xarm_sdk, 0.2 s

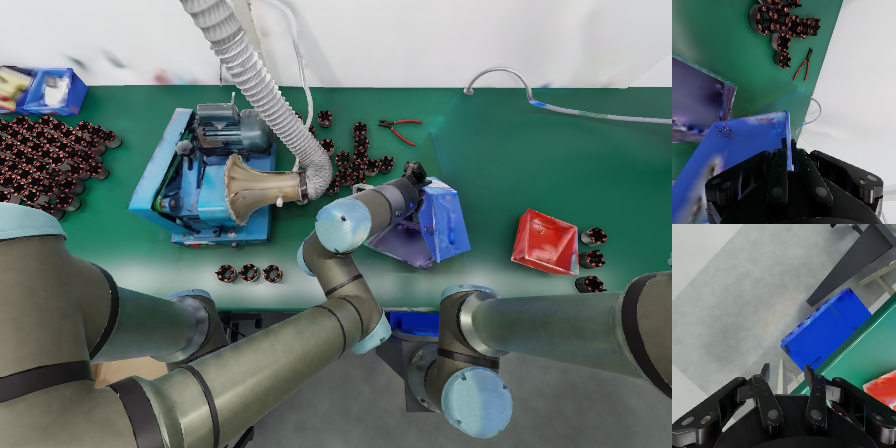R 41 -721 111, 1 0 -100, 72 70 1, 58. L 429 -200 243, 52 -66 -55, 75 4 66, 7. Camera 150 6 788, 32 0 -95, 0 -100 0
right.set_servo_cartesian([41.2, -720.7, 110.7, 179.6, 0.0, 134.0])
right.set_gripper_position(568)
left.set_servo_cartesian([428.6, -200.3, 243.4, 129.5, 30.7, 61.1])
left.set_gripper_position(71)

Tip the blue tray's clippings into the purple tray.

right.set_servo_cartesian([41.3, -720.7, 110.5, 179.6, 0.0, 134.1])
right.set_gripper_position(565)
left.set_servo_cartesian([423.4, -183.4, 239.4, 124.9, 34.7, 58.6])
left.set_gripper_position(0)
